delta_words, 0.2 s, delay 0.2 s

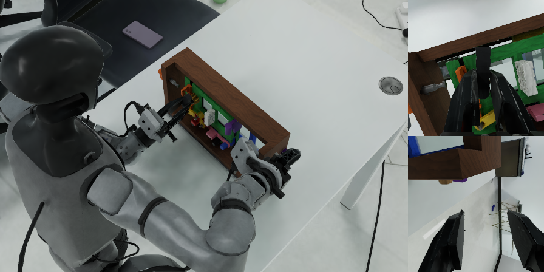R 171 873 510, 58 48 66, 41 -87 27, 46. L -43 921 692, 77 -33 55, 64 28 -72, 14. Camera 1054, 0 84 55, 100 0 0

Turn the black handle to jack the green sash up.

R right 0 tipaway 0 open 1 L right 4 down 1 near 5 tipaway 15 tipleft 13 close 14
